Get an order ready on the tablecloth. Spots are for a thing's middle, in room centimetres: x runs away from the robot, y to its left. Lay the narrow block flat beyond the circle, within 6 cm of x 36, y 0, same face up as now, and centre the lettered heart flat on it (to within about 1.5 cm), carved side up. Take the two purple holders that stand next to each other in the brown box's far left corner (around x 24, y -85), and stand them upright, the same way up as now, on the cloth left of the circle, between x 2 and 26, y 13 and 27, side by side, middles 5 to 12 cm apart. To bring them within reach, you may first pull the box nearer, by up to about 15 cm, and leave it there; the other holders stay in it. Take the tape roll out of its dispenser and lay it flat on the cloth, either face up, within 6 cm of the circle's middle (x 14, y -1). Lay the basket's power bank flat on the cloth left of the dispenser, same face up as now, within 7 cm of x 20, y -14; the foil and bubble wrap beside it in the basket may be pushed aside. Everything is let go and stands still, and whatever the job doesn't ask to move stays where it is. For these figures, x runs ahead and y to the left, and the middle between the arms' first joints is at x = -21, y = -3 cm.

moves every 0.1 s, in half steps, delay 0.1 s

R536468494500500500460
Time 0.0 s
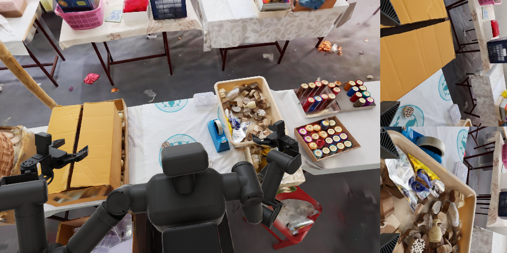C561 R592781402460556572588501548108e575774290 L379718356522560577596501471108e381716243

R571434486500500500460
R595416488502502498460
R595418488502502498460e592450507
R595418488500502498460e594440500
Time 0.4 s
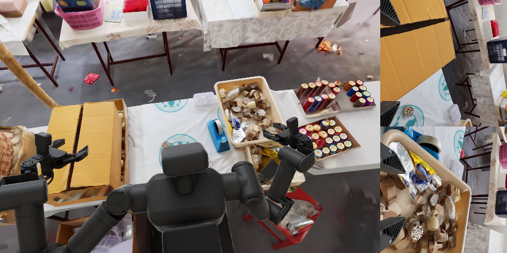C561 R606766400458555572587502549061e587768293 L379718356522560577596501471108e381716243

R597422482498502498460
R557454489500502498471
R522484497500502498485
R502500500500500500494
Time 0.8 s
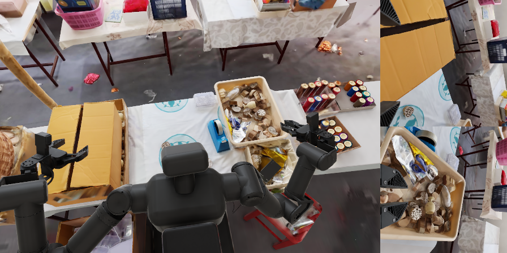C561 R618757398460556572588501548021e599760294 L379718356522560577596501471108e381716243

hold
hold
hold
R512514499494502498500e506494496
R548550499483508491500e523478489
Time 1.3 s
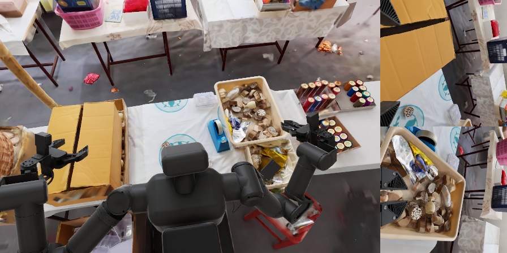C561 R619757398460557572588501548018e600759294 L379718356522560577596501471108e381716243

R594594496467516478500e541458482
R632628478456520469500e553440481
R655640453448520461500e557430483
R666634430444520457500e555424491
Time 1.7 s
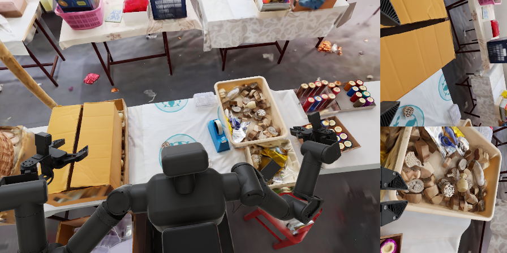C561 R641776395481577560593494537018e607751292 L379718356522560577596501471108e381716243

R657608419448514457500e548428501
R631574424456510463500e536442504
R581540447471506476500e522464505
R531514478489500489500e508484502
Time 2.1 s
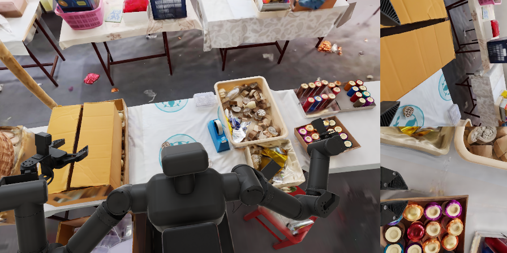C561 R672796380512594531592478531018e615739291 L379718356522560577596501471108e381716243

R506504494
hold
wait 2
R497522520
R493542542
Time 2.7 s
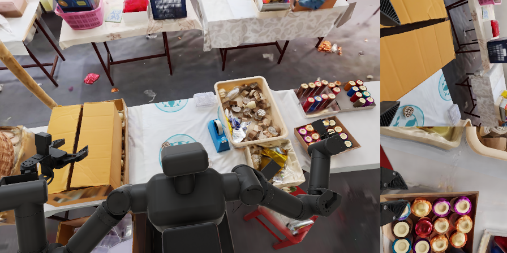C561 R673798381514594530592477532018e616738293 L379718356522560577596501471108e381716243

R487546547
R487544549500496502500
R487548551
R489544545
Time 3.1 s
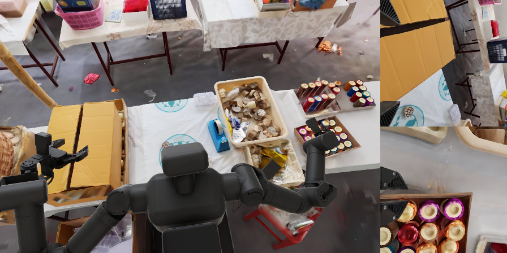C561 R671808390513595530592477533018e616739300 L379718356522560577596501471108e381716243

R492536534
R496532526
R501530518
R501528514
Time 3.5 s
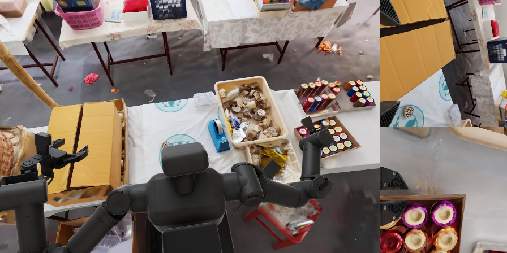C561 R671816395512595530591477534018e615741307 L379718356522560577596501471108e381716243

R500516508
R498506504
R498502502500500500482
R498502502500500500482
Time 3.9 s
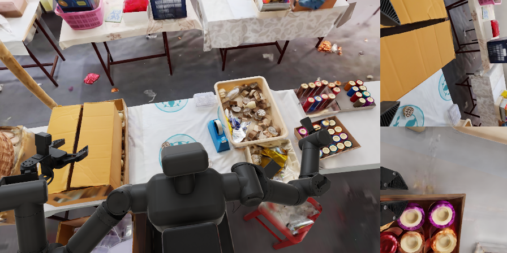C561 R671818396512595530591477534011e614741308 L379718356522560577596501471108e381716243

R498502502500500500489
hold
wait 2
R500494492
R505488482
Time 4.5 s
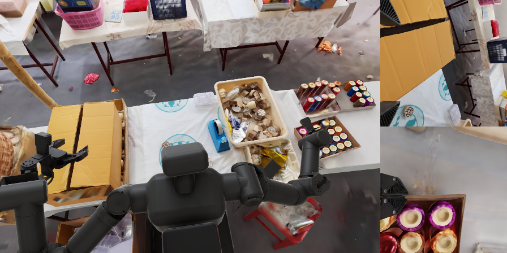C561 R671818396513595530591477534003e614741307 L379718356522560577596501471108e381716243

R510490471
R512494467
R514496467
R513496481
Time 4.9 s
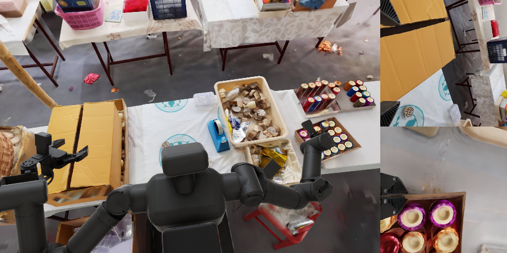C561 R672817391511595530591478534004e615741303 L379718356522560577596501471108e381716243

R513496485
R513494483
R513494483
R511494487
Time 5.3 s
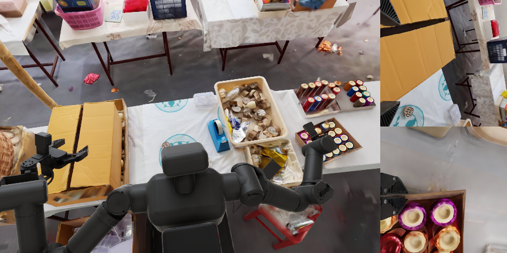C561 R673817387511595530591478534005e615741300 L379718356522560577596501471108e381716243

R511496489
R511496489
R511496487
R511494487
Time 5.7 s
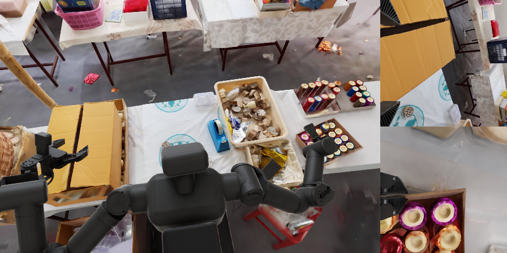C561 R673817386511595530591478534005e615742299 L379718356522560577596501471108e381716243

R510494493
R508496496500500498514
R508496498502500498505
R508494500
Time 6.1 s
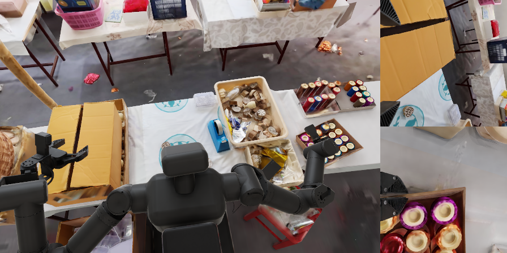C561 R674817384512595530591478535009e615742298 L379718356522560577596501471108e381716243

R502496500
R504496500
R504496500
R504496500
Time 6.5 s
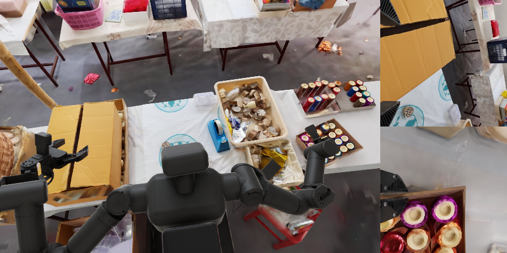C561 R674817384512595531591478534011e615742297 L379718356522560577596501471108e381716243

R504496500
R504496500
R504496500
R504498500
R504498502
R504498502
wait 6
R502506494500486500500
R503512488500472500500
R507514478498484500500
R510514473
R503514488
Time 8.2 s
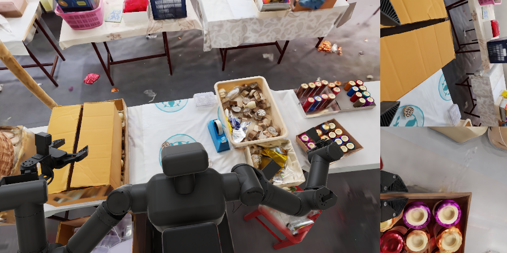C561 R676818382509594532586477545010e615741296 L379718356522560577596501471108e381716243

R500518496
R496520502500500502514
R494518506500498502514
R494516506498498502523
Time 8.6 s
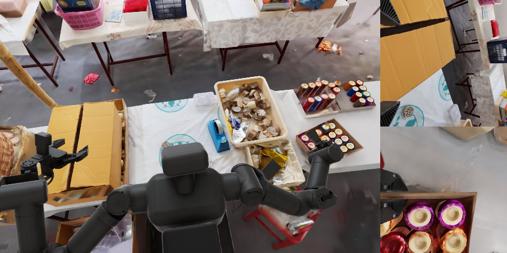C561 R677821382509594532586477545020e615741297 L379718356522560577596501471108e381716243

R494514504498500502517
R494510504500500502511
R494510502
R486462493
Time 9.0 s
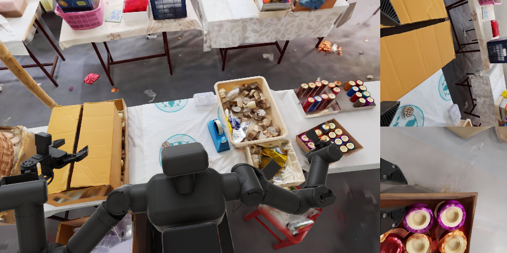C561 R677822382509594532587477544036e615740297 L379718356522560577596501471108e381716243

R479416485
R490436497494486492540
R500482506487474485540
R499502510483470485539
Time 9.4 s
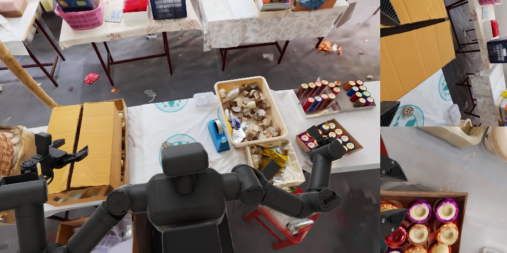C561 R675811382511595530583475550055e617737294 L379718356522560577596501471108e381716243

R501502510483470485521
R502502508483470485510
R502502508483470485500
R504502508483470485500
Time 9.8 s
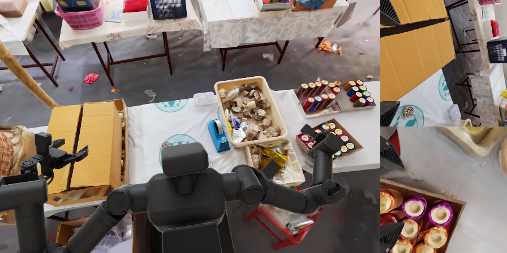C561 R677810385517596522564472572086e620731298 L379718356522560577596501471108e381716243

R504502508483472485500
R504502508483472485500
R503502510483470485500
R504502508483470485500
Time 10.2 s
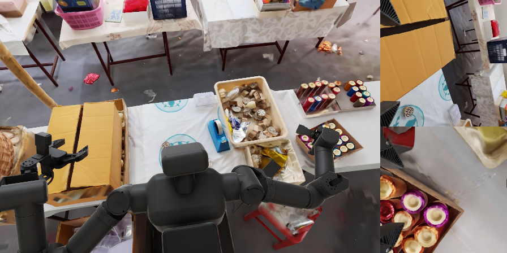C561 R678809389525596516544474586086e622725303 L379718356522560577596501471108e381716243

R504502508483470485500
R504504506485474485500
R504504504487478487500
R502504502488482491500
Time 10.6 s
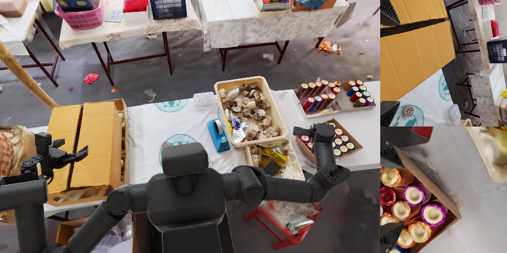C561 R679808391532594513526478594086e623720307 L379718356522560577596501471108e381716243

R502502502488484491500
R502502502488484491500
R502504502488482491500
R502504498490486493500
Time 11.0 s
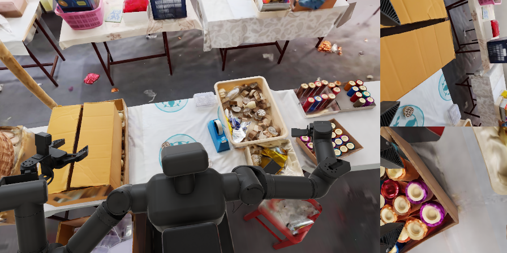C561 R680807394538592511511484598086e623717311 L379718356522560577596501471108e381716243

R500506494494494498500
R500506494
R498506494
R496504496
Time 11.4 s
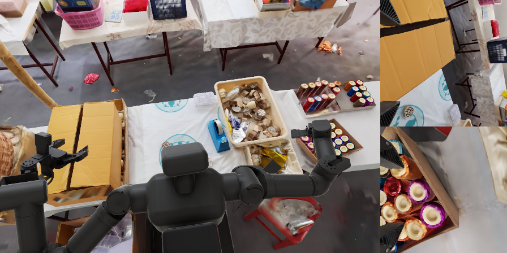C561 R681807393539592510508486599086e623715312 L379718356522560577596501471108e381716243

R496504496
R496504496
R496506496
R496506494
R496504496
R496502498
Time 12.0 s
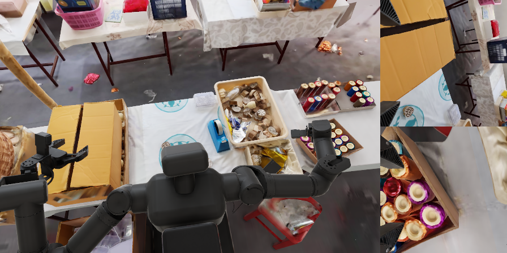C561 R680807393539592510508486599086e623715312 L379718356522560577596501471108e381716243

R498504496
R498504496
R498504496
R498516494494502502467
R498526494490502501467
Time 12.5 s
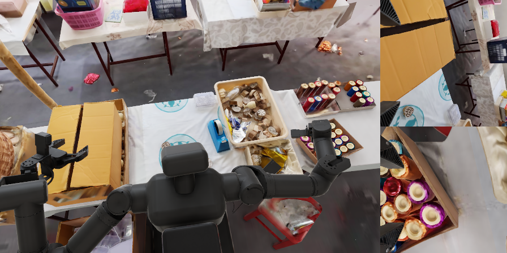C561 R680808393538592510508486599082e623715313 L379718356522560577596501471108e381716243

R506516492490500497474
R513512489492500496490
R502518500e494558492
R491518512504502504500
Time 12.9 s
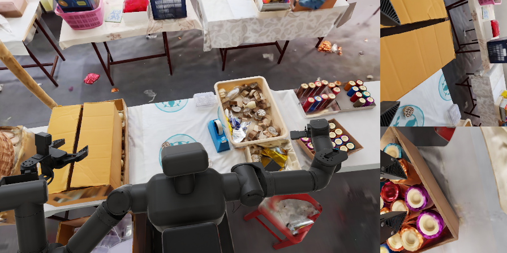C561 R681812391540592505508492599053e623714317 L379718356522560577596501471108e381716243

R498510508
R500514498
R498514498498502502500
R498514498
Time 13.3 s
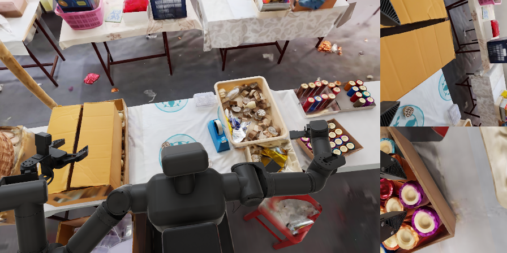C561 R681814393539592505509491599053e622719317 L379718356522560577596501471108e381716243

R498510502
R498506498
R498504498
R498504498
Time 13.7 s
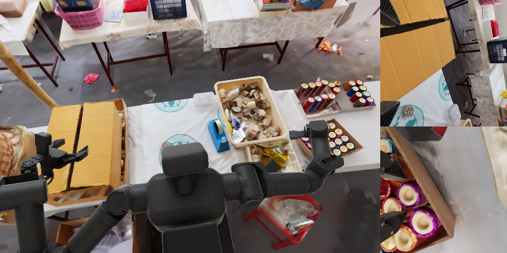C561 R681815393539592505509491599053e621721317 L379718356522560577596501471108e381716243

R498504498
R496504496
R496504496
R498504496
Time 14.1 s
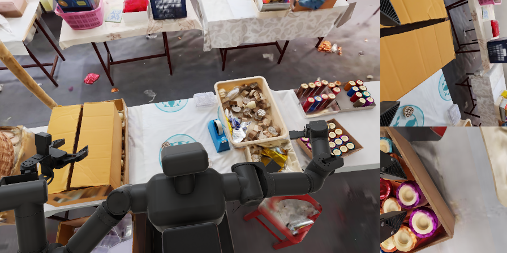C561 R681815393538592505509491599053e621722317 L379718356522560577596501471108e381716243

hold
hold
R500508500
R502514500
R500518500
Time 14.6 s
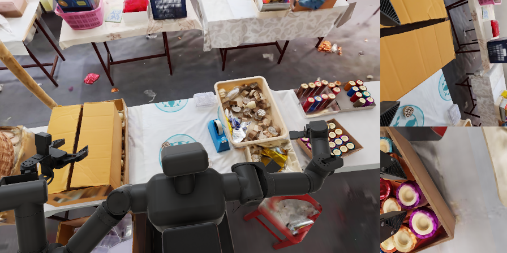C561 R682816393539592505509491599053e621722318 L379718356522560577596501471108e381716243

R498516500
R498514500
R500512500
R500512500
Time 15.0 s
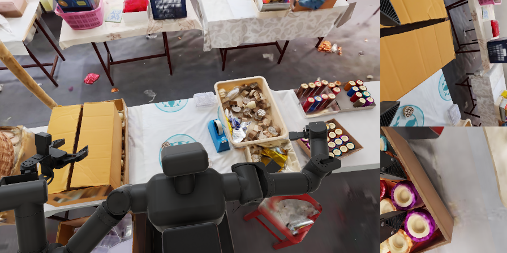C561 R682818393539592505509491599053e620725319 L379718356522560577596501471108e381716243

R498512500
R498508500
R498504498
hold
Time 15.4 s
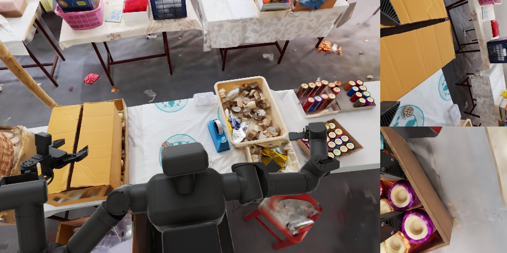C561 R682820393538592505509491599053e619726319 L379718356522560577596501471108e381716243

hold
hold
hold
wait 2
R500500500500500500460
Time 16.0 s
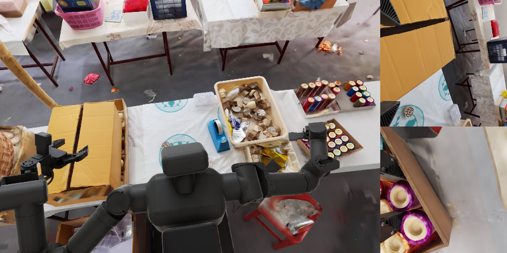C561 R682820393538592505509491599053e619726319 L379718356522560577596501471108e381716243

R500500500500500500460
R500500500500500500460
R500500500500500500460
R500500500500500500460
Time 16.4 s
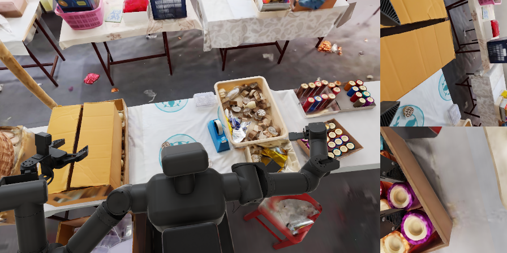C561 R682820393538592505509491599043e620724319 L379718356522560577596501471108e381716243

R488452497
R495422486
R492428494496496496490
R481440489492496498490e506500462
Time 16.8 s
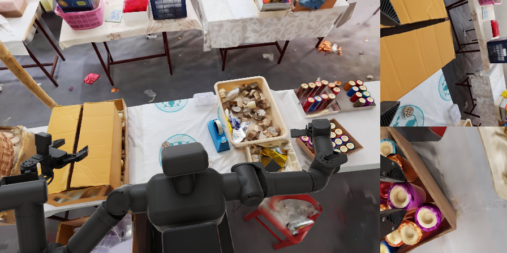C561 R681810393537593506510489599043e623716316 L379718356522560577596501471108e381716243

R483454491e503534452
R492424494
R490394497
R492378508
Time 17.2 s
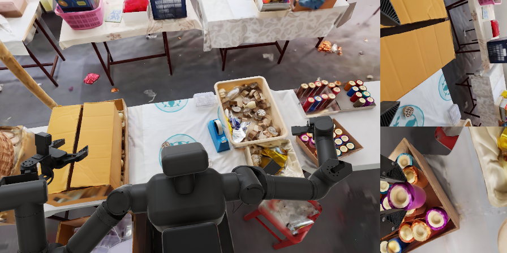C561 R677793391537593503509493599043e624717309 L379718356522560577596501471108e381716243

R498378506
R502378504
R504426504
R504474506
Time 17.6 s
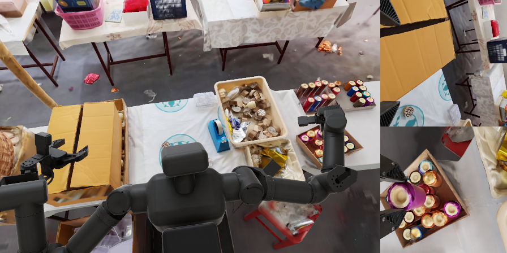C561 R676773391537593504509492599043e624717306 L379718356522560577596501471108e381716243

hold
hold
R500494504500498496490e500498502
R497480518498494492490e502488508
R490460539499486488490e503472520
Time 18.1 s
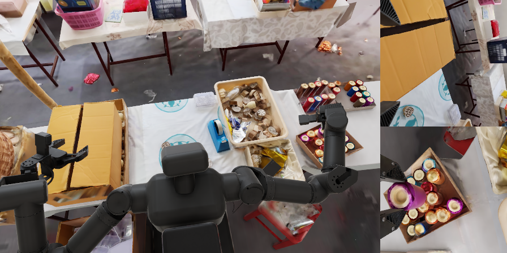C561 R676770393539592505507491599043e624714308 L379718356522560577596501471108e381716243

R480440563497478482490e502460532
R465428582495472478490e499450544
R444422603496464474490e495442556
R415424621494456472490e488440569
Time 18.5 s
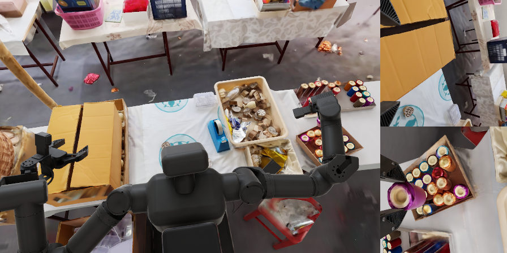C561 R671758406550586511490493599043e624707314 L379718356522560577596501471108e381716243

R382436633490450469490e477442583
R343456643490444471490e466446594
R305478643488438473490e454454603
R268506630485432475490e439466611
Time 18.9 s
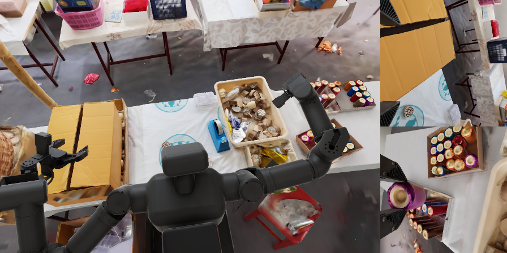C561 R639745437560574529450507586043e616696334 L379718356522560577596501471108e381716243

R229540612483428481490e427482614
R201570582479424485490e413498615
R177596545479422489490e401516610
R305568512486454495490e438516562
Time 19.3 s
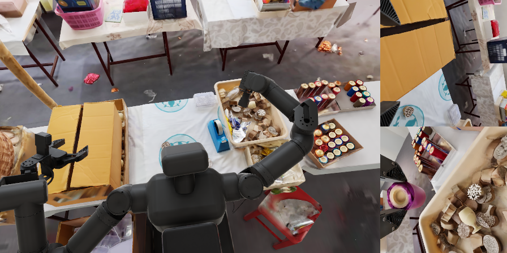C561 R588754455550573547418522553043e603693353 L379718356522560577596501471108e381716243

R299578484484454497490e432526558
R226602456480438501490e404542570
R286580455484452503490e427532550
R306578428484456505490e429540540
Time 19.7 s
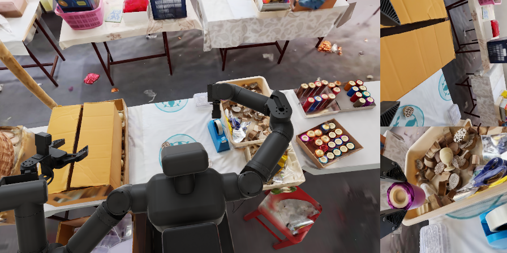C561 R536773449529579554404527511043e585699368 L379718356522560577596501471108e381716243

R248592385479442509490e403556544
R308574400482456507490e424544532
R330562388484460507490e429546520
R289560345479450513490e407558518
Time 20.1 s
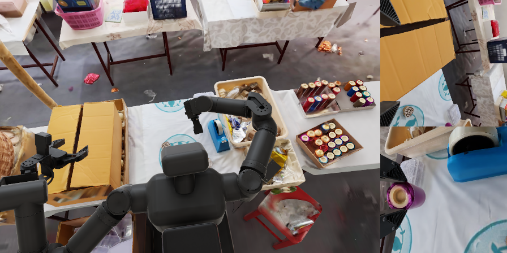C561 R501785433510585552404523482043e571707374 L379718356522560577596501471108e381716243

R341548370481462511490e431544512
R369532372483468511490e440542502
R343524338481460517490e424552497
R326520297477452521490e412558493
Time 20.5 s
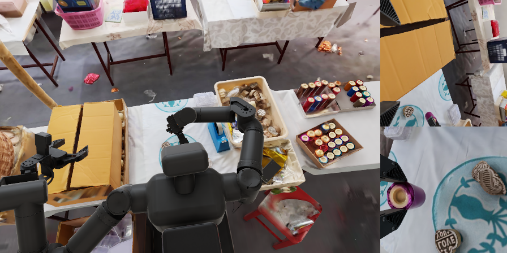C561 R467793405489591541412511453043e557716376 L379718356522560577596501471108e381716243

R368506326481462517490e427550488
R400496358485472515490e441540486
R430492394487480511490e457528487
R460494437492488506490e474516492
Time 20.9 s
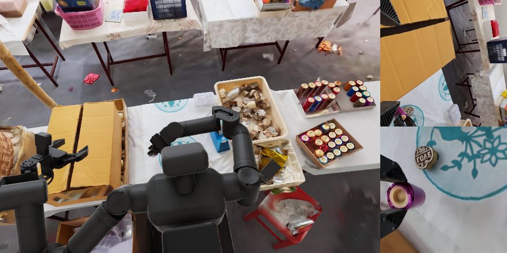C561 R440794370469592523428493431043e543725374 L379718356522560577596501471108e381716243

R483496475496496504490e490506497
R496500494
hold
hold
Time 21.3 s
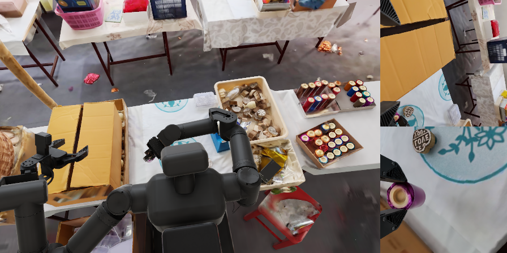C561 R438794367468592521429491430043e541727373 L379718356522560577596501471108e381716243

hold
R500524500
R500548500
R504558498
R502554496
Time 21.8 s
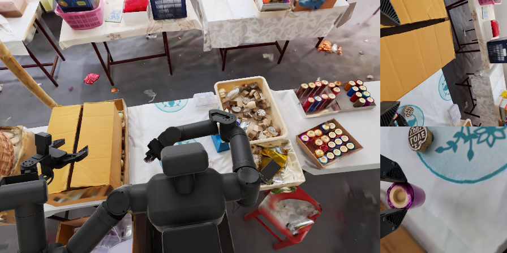C561 R438801367467592521429491430043e541729372 L379718356522560577596501471108e381716243

R500538496
R500528496
R498522498
R500522498
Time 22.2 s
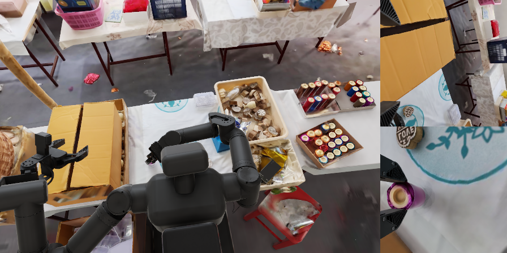C561 R438807367467592521429491430043e540732371 L379718356522560577596501471108e381716243

R500512498500500498515
R500504498500500498515
R500502498500500500513
R500502498500500500506
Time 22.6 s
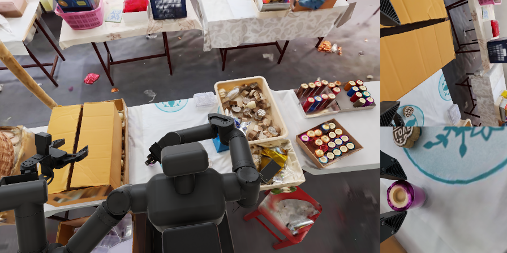C561 R438808367468592521429491430056e540733371 L379718356522560577596501471108e381716243

hold
hold
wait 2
R516462497
R530424496
